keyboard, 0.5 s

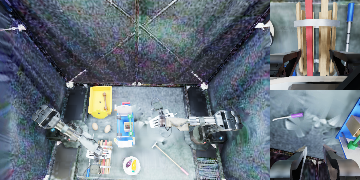R 144 998 276, -9 94 33, -95 2 -31, 30. L -225 1133 69, 2 99 -16, -100 3 3, 61. Camera 1236, -1 89 45, 100 1 0

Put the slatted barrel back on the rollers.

R> d7 r1 q1
